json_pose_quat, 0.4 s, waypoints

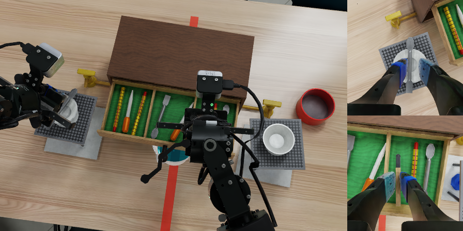R 315 -50 142, 48 4 -88, 8 -100 0, 5. L 305 223 180, 46 -20 -86, -40 -92 0, 14. Camera 66 -31 899, 31 5 -95, 16 -99 0
{"right": {"position": [0.315, -0.050, 0.142], "rotation": [0.011, -0.968, -0.039, -0.248], "gripper": 0.005}, "left": {"position": [0.305, 0.223, 0.180], "rotation": [0.053, 0.945, -0.199, 0.255], "gripper": 0.014}}

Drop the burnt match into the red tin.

{"right": {"position": [0.369, -0.176, 0.173], "rotation": [-0.011, -0.966, 0.046, -0.252], "gripper": 0.000}, "left": {"gripper": 0.013}}
